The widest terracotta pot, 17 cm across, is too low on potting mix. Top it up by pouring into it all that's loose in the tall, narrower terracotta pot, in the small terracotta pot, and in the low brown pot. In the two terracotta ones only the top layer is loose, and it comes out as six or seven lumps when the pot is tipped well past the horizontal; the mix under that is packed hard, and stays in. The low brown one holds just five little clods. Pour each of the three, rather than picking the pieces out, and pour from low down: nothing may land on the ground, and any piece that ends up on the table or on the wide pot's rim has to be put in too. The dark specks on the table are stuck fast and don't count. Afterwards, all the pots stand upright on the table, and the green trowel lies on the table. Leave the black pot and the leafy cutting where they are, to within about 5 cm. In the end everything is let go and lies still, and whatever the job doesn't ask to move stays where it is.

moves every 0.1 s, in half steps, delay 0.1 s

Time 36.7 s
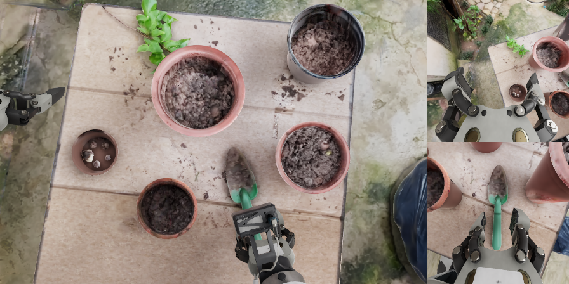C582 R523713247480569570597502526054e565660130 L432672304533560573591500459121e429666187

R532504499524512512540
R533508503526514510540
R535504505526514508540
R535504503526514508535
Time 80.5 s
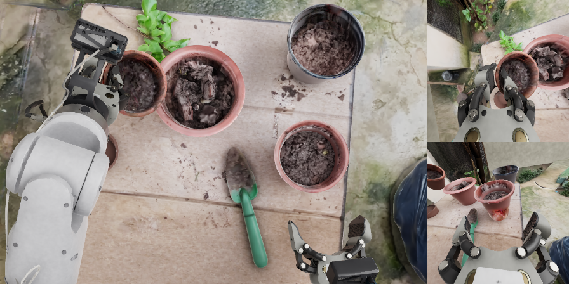C582 R552699249491511599599514507119e573651120 L461680309503569573592526471009e439666192

L538478536510504535492
L539480516510510535492
L535486503510510535492
L533486501510510535492e513498506
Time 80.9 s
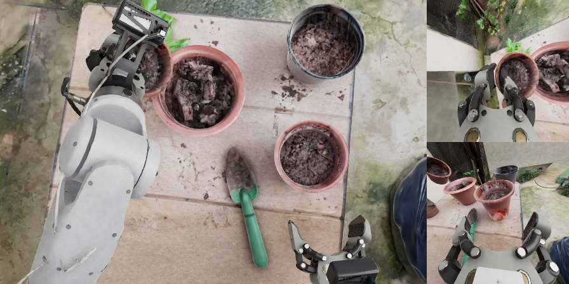C582 R552699249491511599599514507119e573651120 L467676315489562578582550472009e441665200

L536488500509510533492e517500503
L540488500511510533492
L540488498512510535492
L538490496514510534492
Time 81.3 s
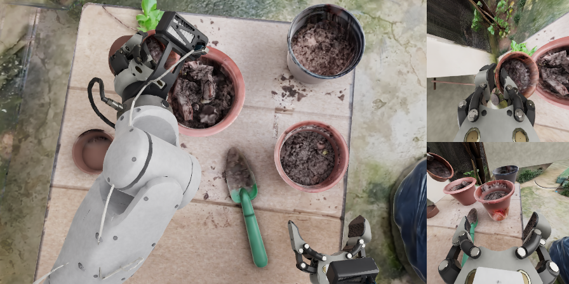C582 R552699249491511599599514507119e573651120 L473674315480552583566570472009e442665201

L536492494513510532492e508500497
L535494492514510534492e511502494
L539498490513510532492
L539500490513510532492
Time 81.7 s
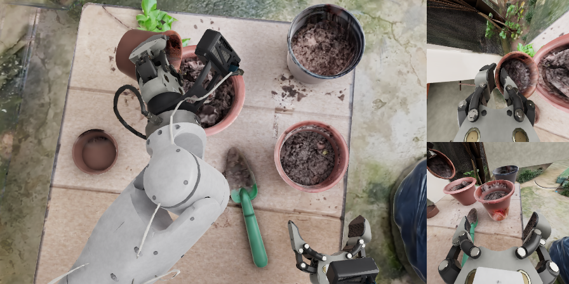C582 R552699249491511599599514507119e573651120 L479671314475540588548584475009e443665201

L537496490516510534492
L533496491516510534492
L533500489516510534492e502500500
L532498487517508532492e501500504
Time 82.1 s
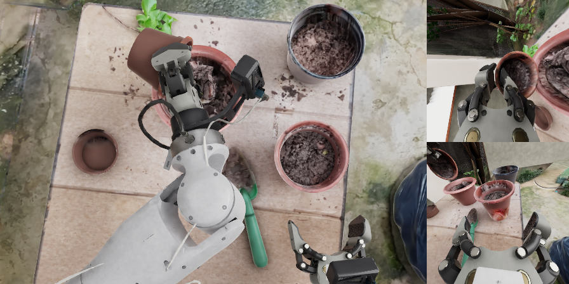C582 R552699249491511599599514507119e573651120 L487671312474523594522596483009e442665203

L534502483517508530492
L532500485517510534492
L528500487517508532492
L524500488516508526492e485490531
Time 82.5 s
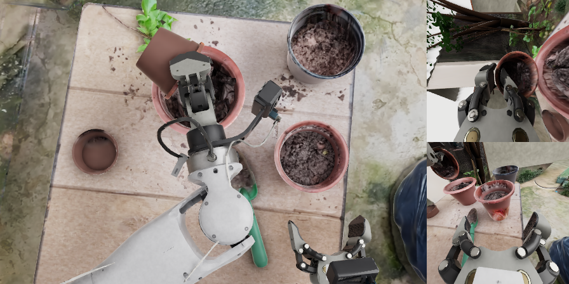C582 R552699249491511599599514507119e573651120 L492671310477508597503600493009e442664204

L519500489513506520492e483490535
L513496494513504518492
L513496494511504517492
L511498492510504515492
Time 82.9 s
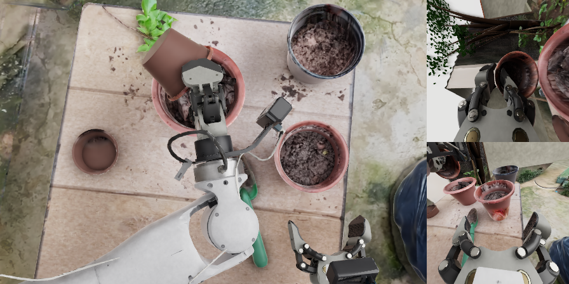C582 R552699249491511599599514507119e573651120 L497671307481495598487599503009e439663209

L511500492510504515492e492490526
L507500495507502509492e491488530
L508496497507502509492
L508496497508502511492
